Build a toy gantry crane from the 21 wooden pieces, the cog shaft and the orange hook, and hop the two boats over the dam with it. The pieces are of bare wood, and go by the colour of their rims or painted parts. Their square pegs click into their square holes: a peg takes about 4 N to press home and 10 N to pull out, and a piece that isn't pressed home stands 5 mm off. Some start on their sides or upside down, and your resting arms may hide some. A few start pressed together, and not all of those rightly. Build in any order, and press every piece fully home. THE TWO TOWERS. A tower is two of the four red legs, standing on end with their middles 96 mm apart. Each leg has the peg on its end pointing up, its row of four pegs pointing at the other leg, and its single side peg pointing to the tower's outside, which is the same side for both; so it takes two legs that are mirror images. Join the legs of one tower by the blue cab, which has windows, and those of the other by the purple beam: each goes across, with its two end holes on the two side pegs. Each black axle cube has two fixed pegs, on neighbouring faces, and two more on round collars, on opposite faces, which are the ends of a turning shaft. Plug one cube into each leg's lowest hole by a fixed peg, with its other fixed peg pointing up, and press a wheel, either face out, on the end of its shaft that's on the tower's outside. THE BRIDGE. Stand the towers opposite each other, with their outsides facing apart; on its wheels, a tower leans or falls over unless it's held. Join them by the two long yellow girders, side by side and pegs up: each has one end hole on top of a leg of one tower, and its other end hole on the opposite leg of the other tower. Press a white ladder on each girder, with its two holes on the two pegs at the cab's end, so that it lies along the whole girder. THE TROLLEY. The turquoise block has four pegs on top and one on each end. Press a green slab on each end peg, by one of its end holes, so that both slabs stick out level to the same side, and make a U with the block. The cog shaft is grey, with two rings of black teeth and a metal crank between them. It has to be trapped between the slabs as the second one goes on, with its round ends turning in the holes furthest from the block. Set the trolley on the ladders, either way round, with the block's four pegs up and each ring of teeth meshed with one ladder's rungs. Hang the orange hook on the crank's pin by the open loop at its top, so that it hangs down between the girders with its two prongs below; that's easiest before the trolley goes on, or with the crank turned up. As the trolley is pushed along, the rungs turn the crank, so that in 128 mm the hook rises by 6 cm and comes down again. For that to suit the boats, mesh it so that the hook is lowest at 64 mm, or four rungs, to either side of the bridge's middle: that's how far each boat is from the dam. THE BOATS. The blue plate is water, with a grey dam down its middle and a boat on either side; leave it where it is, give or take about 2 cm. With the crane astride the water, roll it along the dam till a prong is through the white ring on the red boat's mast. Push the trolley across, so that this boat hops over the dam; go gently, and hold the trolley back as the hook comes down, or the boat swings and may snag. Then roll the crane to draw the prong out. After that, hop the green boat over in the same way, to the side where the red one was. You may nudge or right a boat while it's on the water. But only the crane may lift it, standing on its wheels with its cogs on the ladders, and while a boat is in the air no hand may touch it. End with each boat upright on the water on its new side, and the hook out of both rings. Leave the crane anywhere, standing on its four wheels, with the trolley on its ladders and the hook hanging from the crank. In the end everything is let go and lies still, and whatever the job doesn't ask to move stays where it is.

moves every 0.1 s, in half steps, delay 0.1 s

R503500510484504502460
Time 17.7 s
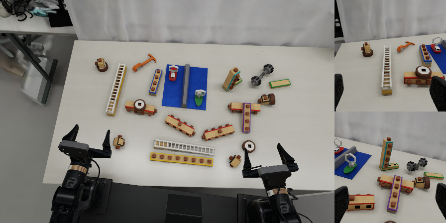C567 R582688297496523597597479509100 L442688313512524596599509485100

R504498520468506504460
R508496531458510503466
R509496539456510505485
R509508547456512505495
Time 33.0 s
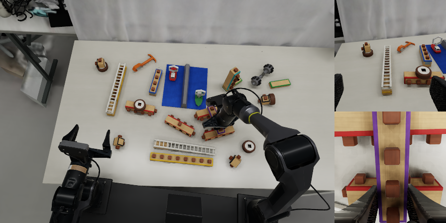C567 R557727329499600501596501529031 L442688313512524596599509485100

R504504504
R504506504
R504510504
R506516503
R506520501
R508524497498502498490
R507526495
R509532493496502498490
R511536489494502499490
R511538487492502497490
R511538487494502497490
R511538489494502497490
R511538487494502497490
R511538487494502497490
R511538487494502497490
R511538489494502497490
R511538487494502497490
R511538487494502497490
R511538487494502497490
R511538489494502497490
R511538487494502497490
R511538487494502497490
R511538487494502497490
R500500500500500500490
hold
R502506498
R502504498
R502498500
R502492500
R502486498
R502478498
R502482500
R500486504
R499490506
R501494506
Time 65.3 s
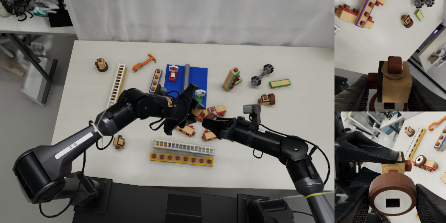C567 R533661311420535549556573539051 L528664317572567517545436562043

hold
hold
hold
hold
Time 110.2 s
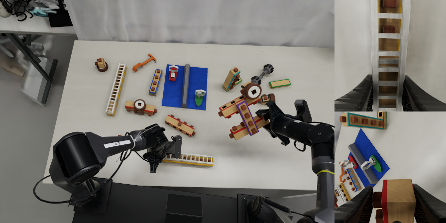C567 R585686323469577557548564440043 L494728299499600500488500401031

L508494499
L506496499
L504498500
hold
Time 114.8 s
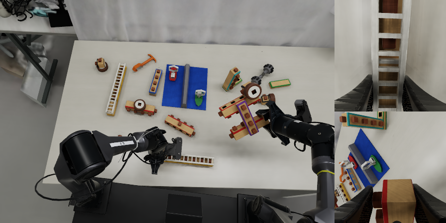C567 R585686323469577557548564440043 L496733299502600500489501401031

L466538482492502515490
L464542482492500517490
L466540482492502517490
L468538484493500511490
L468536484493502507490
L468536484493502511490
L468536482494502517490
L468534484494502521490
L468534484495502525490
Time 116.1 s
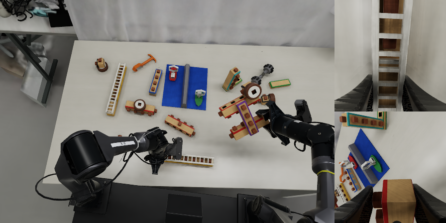C567 R585686323469577557548564440043 L496733299501600501489501401032

L468536482493504513490
L468536482493502513490
L468536484493502513490
L468536484493502513490
L468536484493502511490
L468536484493502511490
L468536484493502513490
L468536484493502513490
L468536484493502513490
L468536484493502511490
L468536484493502511490
L500500500500500500490
hold
L492500497
L489502495
L489506495494500505490
L490508497490500503490
L479520488489500509490
L472530483487500514490
L465534480488500516490
L459540476486500518490
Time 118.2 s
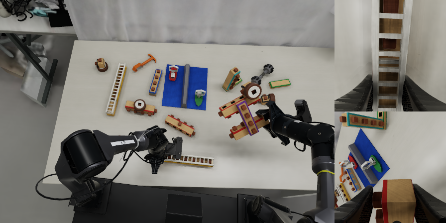C567 R585686323469577557548564440043 L496733299501600499488499401032

L455544473486500520490
L455544473486498520490
L455544473486498520490
L450546469486500522490
L448550468485500524490
L448550468485498524490
L448550468484498520490
L448550470484498516490
L448550468484500520490
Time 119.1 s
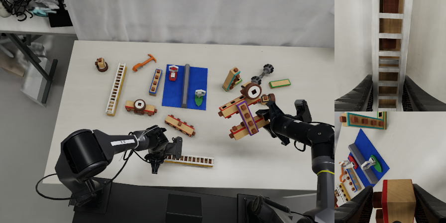C567 R585686323469577557548564440043 L496733299501600498488498401032

L448550468487500524490
L446550468487500530490
L446548470488498532490
L446550470487498528490
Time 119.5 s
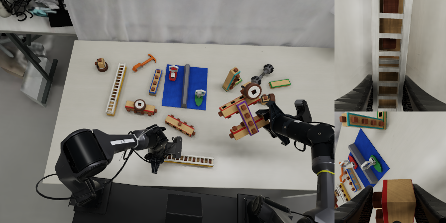C567 R585686323469577557548564440043 L496733299501600497488497401032

L448550470486498522490
L446550470486498520490
L446550470486500520490
L448550468486498522490
L448550468486498522490
L448550468486498522490
L446550470486498522490
L446550470486498522490
L446550470486498522490
L448550470486498520490
L448550468486498520490
L448550468486498522490
L448550468486498522490
L448550468486498520490
L500500500500500500490
hold
L488502497
L483506494496500504490
L481488494497500506490
L479470494497500506490
L473478497500502504490
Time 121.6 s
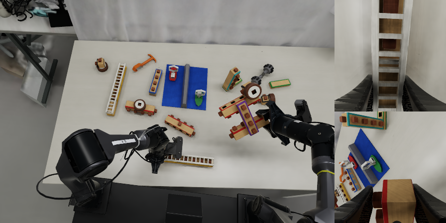C567 R585686323469577557548564440043 L495732299499600497488497401031

L472488501
L474496505506502501490
L485496508506502499490
L489500507
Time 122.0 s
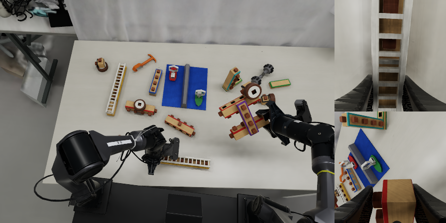C567 R585686323469577557548564440043 L492732298498600497487497401031

L493502507
L495504507
L493508505
L493508505
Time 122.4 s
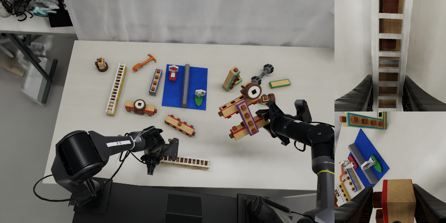C567 R585686323469577557548564440043 L492733298499600498487498401031

L492510503
L490508503
L490506503
L490508503500500504509
L490508503
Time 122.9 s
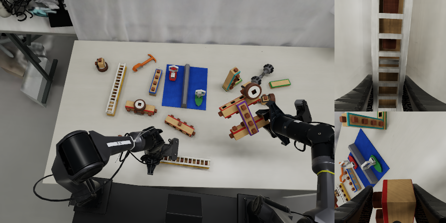C567 R585686323469577557548564440043 L492733298500600498487498401031

L490508503500500504520
L490508503500500504520
L492504503500500502511
L496498504
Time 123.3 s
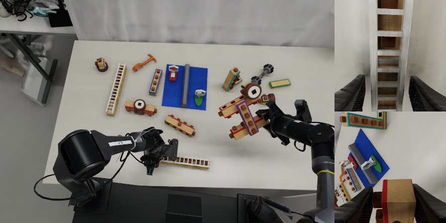C567 R585686323469577557548564440043 L491734298498600498487498401051

L498498502
hold
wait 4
L502474502
L502452502
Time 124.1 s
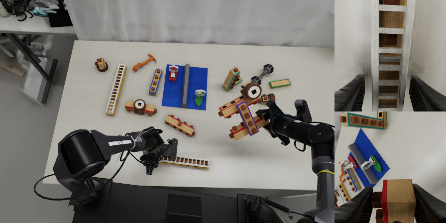C567 R585686323469577557548564440043 L491734298498600498487498401052

L514438515500504500500
L525432525500508500500
L539448542500516500512
L549462555502520500512
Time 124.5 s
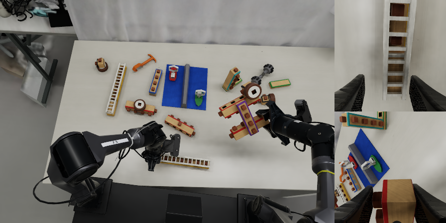C567 R585686323469577557548564440043 L495724302500600499484499401058

L549476559500522500505
L547488561500522502500
L545492563500524502500
L546494565500524502500
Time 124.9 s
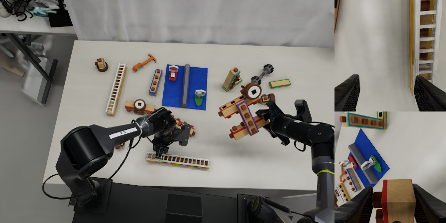C567 R585686323469577557548564440043 L504721313501600500473501404063

L544496569500524502500
L538498568498524502500
L531500561498522502500
L524500548498518502500
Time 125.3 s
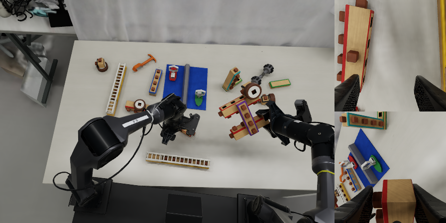C567 R585686323469577557548564440043 L510721324502600501462502408063

L518504536498516502500
L513508529498512502500
L511512525498510502500
L508510519498508502500
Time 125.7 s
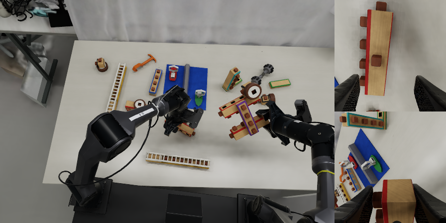C567 R585686323469577557548564440043 L514722331502600501454502411063

L508508517500508502500
L506506513500508502500
L506506513498506502500
L506506515498506502500
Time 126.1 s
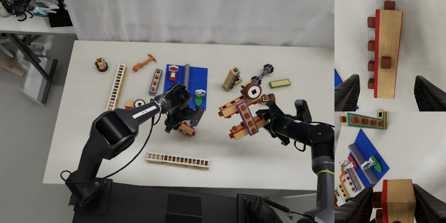C567 R585686323469577557548564440043 L515724334502600501451502413063

L506506513
L503504508
hold
hold
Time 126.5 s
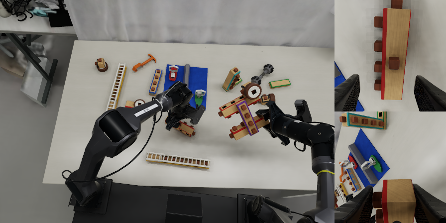C567 R585686323469577557548564440043 L516725336502600501450502414063

hold
hold
hold
hold
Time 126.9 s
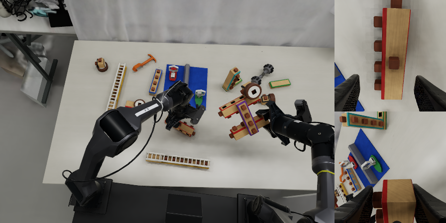C567 R585686323469577557548564440043 L516725336501600501449501414063

hold
L500520498
L500536498
L500544498
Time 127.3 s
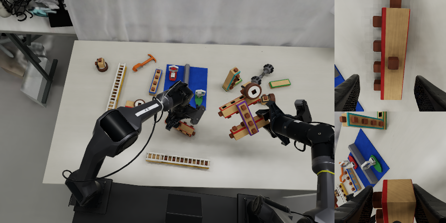C567 R585686323469577557548564440043 L515726335500600500449500414063

L502534500
L502528500
L502526500500502500500
L502526500
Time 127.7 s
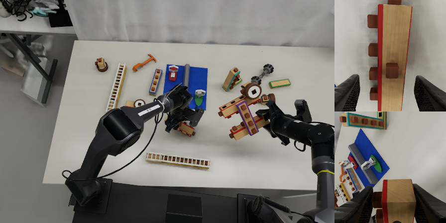C567 R585686323469577557548564440043 L515731335500600499449499414063

L502526500
L502518500
L502518500
L500520498
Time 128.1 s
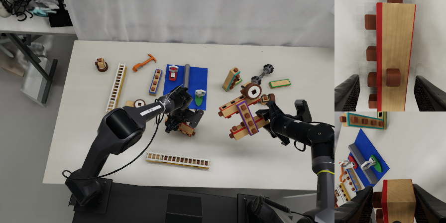C567 R585686323469577557548564440043 L515734335499600499449499414063

L500518498
L502514498
L502512500
L502510500
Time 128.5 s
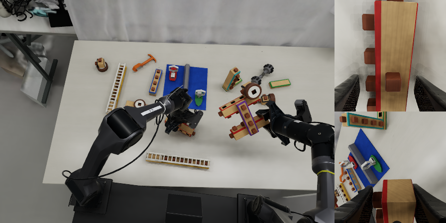C567 R585686323469577557548564440043 L515736335499600499449499414063

L502508498
L502506498502500498460
L502504498502500498460
L502504500500500498460
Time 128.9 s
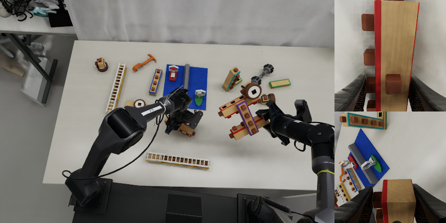C567 R585686323469577557548564440043 L515737335499600499449499414046

L502504498500500500460
L502504500502500500460
L500504500500500500460
L500504498
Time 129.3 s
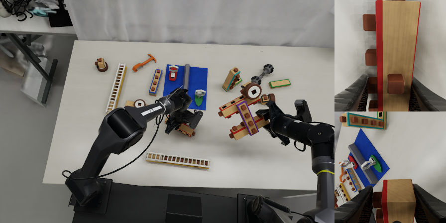C567 R585686323469577557548564440043 L515737335499600499448499414043

L500502498
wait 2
L502484498
L504466496500502500490
L518458482500510500490
L533452472500516498490
L539452469502518498490
L535468474502516498490
L528484481502514498490
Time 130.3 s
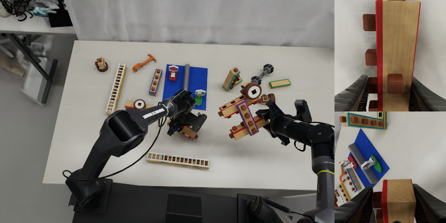C567 R585686323469577557548564440043 L519734331499600499442499419043

L522492485500510498490
L519496490500508498490
L515496494500506498490
L514498496
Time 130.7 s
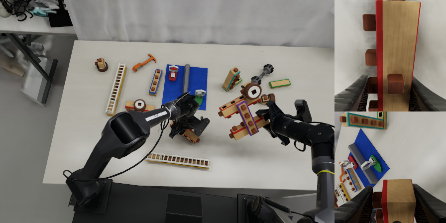C567 R585686323469577557548564440043 L520735329499600499439498421043

L514498498
L512500499
L512500499
L510500499
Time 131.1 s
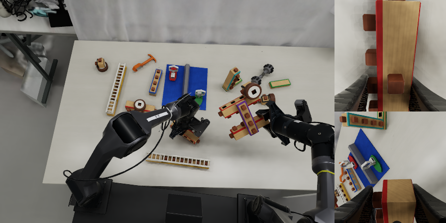C567 R585686323469577557548564440043 L521736329499600499438499421043

L508498497
L510498497
L510498497
L508498497500502498509
L508498497
L510498497500502498520
